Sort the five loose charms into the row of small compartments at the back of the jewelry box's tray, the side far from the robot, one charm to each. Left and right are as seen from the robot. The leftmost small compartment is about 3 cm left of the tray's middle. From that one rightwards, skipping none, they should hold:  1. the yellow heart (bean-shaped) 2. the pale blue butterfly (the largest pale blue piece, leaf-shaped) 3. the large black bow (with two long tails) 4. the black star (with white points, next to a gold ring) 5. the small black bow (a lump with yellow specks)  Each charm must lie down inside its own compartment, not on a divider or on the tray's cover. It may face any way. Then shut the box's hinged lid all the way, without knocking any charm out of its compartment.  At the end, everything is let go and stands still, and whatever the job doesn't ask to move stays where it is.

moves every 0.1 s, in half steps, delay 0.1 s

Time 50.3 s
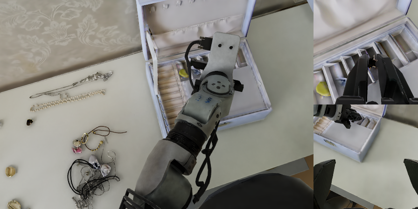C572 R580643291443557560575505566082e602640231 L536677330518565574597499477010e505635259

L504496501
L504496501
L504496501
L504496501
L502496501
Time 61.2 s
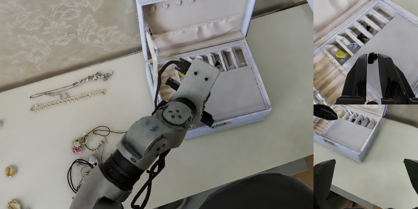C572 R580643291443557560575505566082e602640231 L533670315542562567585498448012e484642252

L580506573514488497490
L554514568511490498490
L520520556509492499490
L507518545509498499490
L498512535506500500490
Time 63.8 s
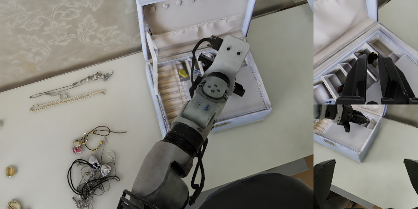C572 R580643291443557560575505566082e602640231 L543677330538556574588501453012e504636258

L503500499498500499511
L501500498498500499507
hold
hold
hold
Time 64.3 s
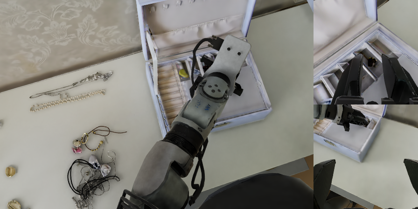C572 R580643291443557560575505566082e602640231 L543677330538556573588501453022e503636258

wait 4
L496478494
L492458487
L487436483506504502500
L483428481508508507500
L476434491523514523500
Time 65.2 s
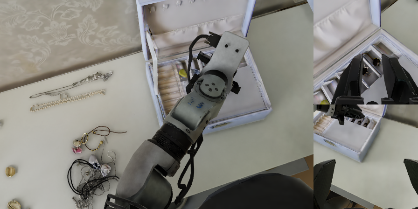C572 R580643291443557560575505566082e602640231 L539668329537555575588506453022e496636258

L469446497536520541500
L464446504547524551500
L457446508551524554500
L454444509551524554500
L454442511551526554500
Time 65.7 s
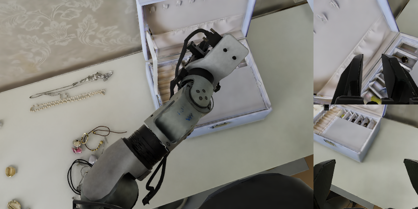C572 R580643291443557560575505566082e602640231 L529656330531542585570550449022e484633258

L453442513551526554506
L453444513551524554506
L454442511551524554500
L452440510551526554500
L454442511549526552500
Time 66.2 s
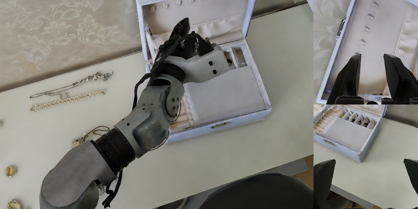C572 R580643291443557560575505566082e602640231 L517645332533524591536586464027e473626256

L455446512547524551500
L464458511537518539500
L471468509528512529500
L482480508516504514500
L487484506509500505500
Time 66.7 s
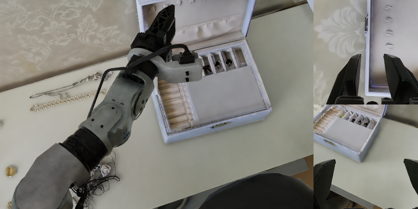C572 R580643291443557560575505566082e602640231 L511637333543511590503599487027e467621253

L489488507
L491488507
L488488509
L491488507
L494490504
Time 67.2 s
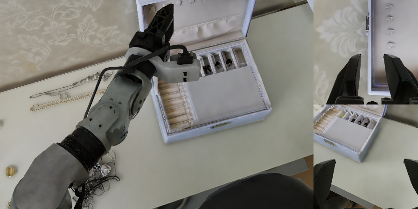C572 R580643291443557560575505566082e602640231 L510637334543510590502599488027e467620253

L494490504
L497494503
L497496501
hold
hold
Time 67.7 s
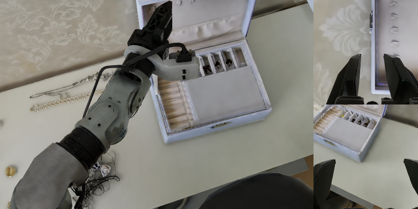C572 R580643291443557560575505566082e602640231 L509636334542509590503599489027e468621254

hold
L496502511
L492506523
L491508531
L492508533
L492512529
L491516524
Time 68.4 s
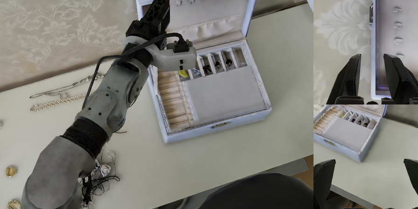C572 R580643291443557560575505566082e602640231 L508637340542508590503599489027e471622256

L494524511
L498532499
L501534492
L505530491
L505524493
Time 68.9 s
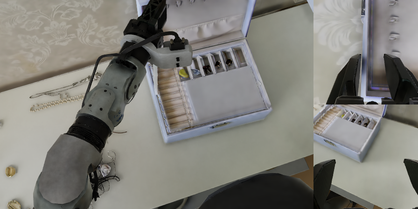C572 R580643291443557560575505566082e602640231 L507639341541507591504600491028e473624257

L502524494
L505522485494502504500
L508520473494502504500
L514518462493502502500
L516518457493502502500
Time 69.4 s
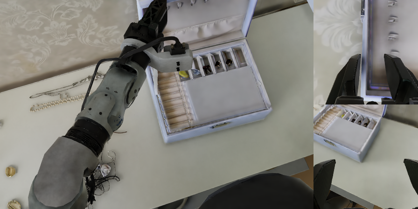C572 R580643291443557560575505566082e602640231 L508639338542506591503600492028e470623255

L516518449493500502500
L519518441494502500500
L522520433494502500500
L523522430493502502500
L523524430493502502500
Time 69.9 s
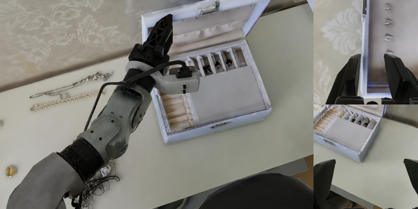C572 R580643291443557560575505566082e602640231 L510638327542506591503600492028e464623250

L523526432493502502500
L520520439493502502500
L518514445
L516508457
L513506464
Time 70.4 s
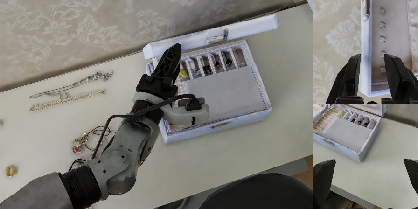C572 R580643291443557560575505566082e602640231 L513640315542508591502599490028e461623246

L508508477
L505510487
L505508493
L505508493
L505508493
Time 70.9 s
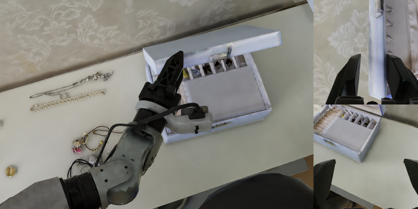C572 R580643291443557560575505566082e602640231 L514640313541508591502599490028e460623245

L505508493
L502508494
L501506496
hold
hold
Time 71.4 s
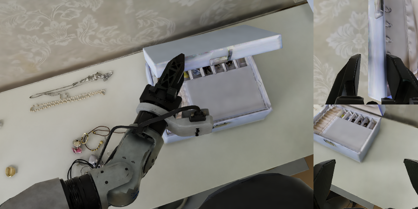C572 R580643291443557560575505566082e602640231 L514640312542509590502599489028e460623245

hold
L503514486491502497517
L506526470479506493517
L510546459467510490511
L516556455460514486500
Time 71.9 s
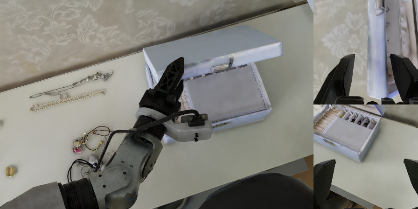C572 R580643291443557560575505566082e602640231 L514645308544516588504598480045e459624243

L517562459461514484500
L514566460463514485500
L512568468468510488500
L508570473474506491500
L507566479477502492500
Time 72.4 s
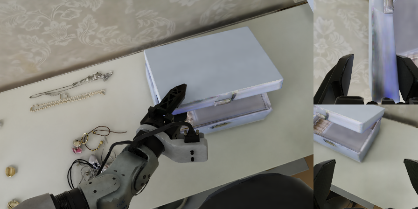C572 R580643291443557560575505566082e602640231 L517658300554532578510589456046e458626240

L507562481481502495500
L505544481486500497500
L505534481489500496500
L506520479492500497500
L508512477
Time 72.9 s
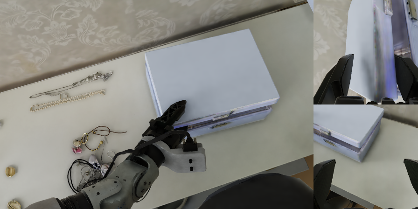C572 R580643291443557560575505566082e602640231 L518668297555538575512584448046e458629239

L509504476
L506502477
L504500484
L503500491
L502502494
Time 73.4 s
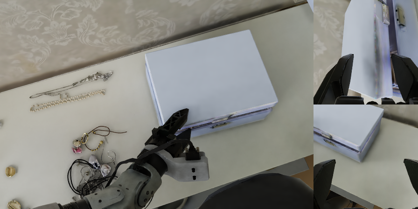C572 R580643291443557560575505566082e602640231 L519668293555539574513584447046e458630238

L501504496
L501504496
L501504496
L501502496
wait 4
L488498485
L479496471
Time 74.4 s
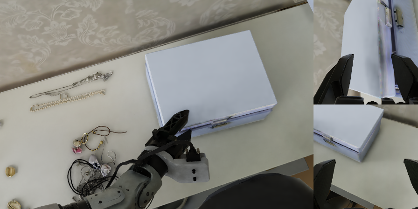C572 R580643291443557560575505566082e602640231 L518668292555539574513583446046e457629236

L473490458
L476486453
L484488462
L493492472
L501496485
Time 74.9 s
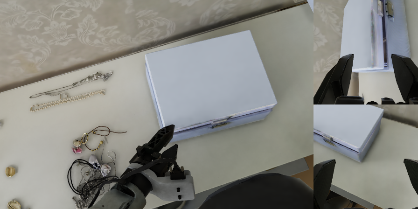C572 R580643291443557560575505566082e602640231 L512666285554540574513583446046e453625230

L503498492
L503500497
hold
hold
hold
hold
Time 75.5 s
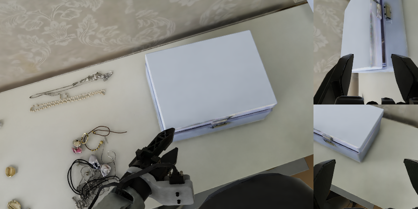C572 R580643291443557560575505566082e602640231 L512666283555539574513583446046e453624229

hold
hold
hold
hold
hold
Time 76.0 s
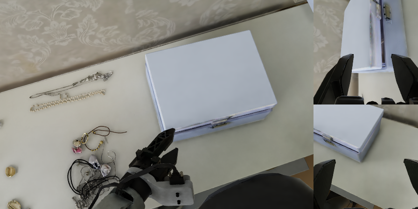C572 R580643291443557560575505566082e602640231 L512666283555539574513583446046e453624229

hold
hold
hold
hold
hold
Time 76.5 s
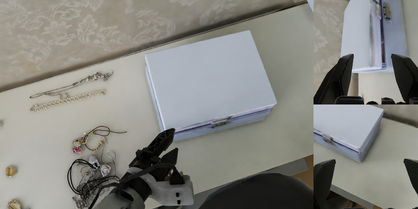C572 R580643291443557560575505566082e602640231 L512666283555539574513583446046e453624229

done
